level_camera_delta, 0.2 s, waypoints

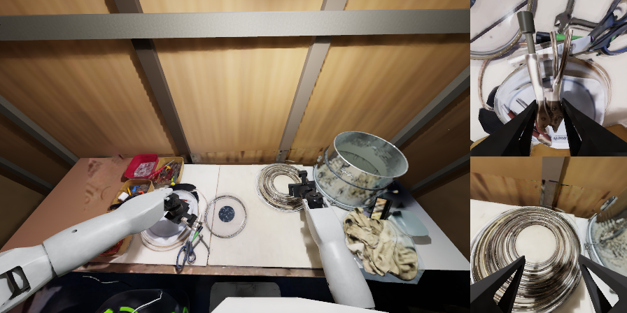R 352 736 438, 8 62 78, 99 -17 3, 89. L -282 784 273, 0 100 -2, -46 -2 -89, 42. Base. Camera 861, -1 75 66, 100 1 0

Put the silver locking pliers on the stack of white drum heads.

R500500500500500500499 L478501507500488500458 B500500500
